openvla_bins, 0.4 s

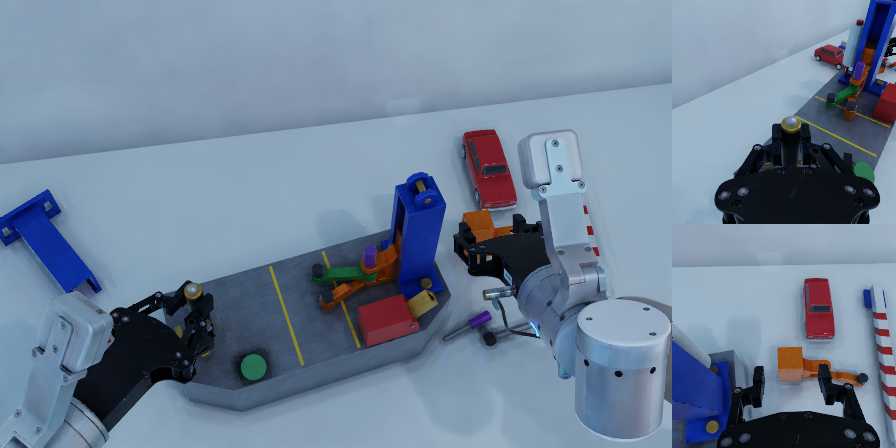R 161 8 742, -14 -38 92, 98 -15 9, 50. L -132 73 672, 54 -61 58, 83 47 -29, 16. Camera 731, 0 -55 -84

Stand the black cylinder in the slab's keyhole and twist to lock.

128 128 128 128 128 128 179 127 133 135 126 125 121 0
